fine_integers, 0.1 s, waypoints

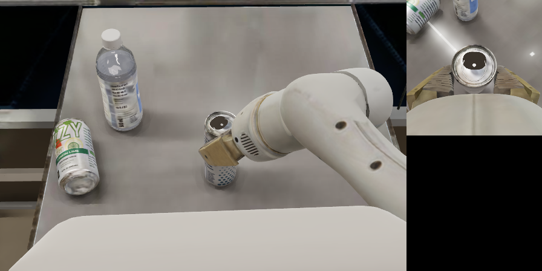R 530 -38 89, 47 47 -75, 71 -70 0, 60. Camera -5 12 756, 64 -3 -77, -4 -100 0
53044,-3773,8934,-24973,-10409,-9503,6043

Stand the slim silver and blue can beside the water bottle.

53026,-3723,8919,-24961,-10412,-9531,4884
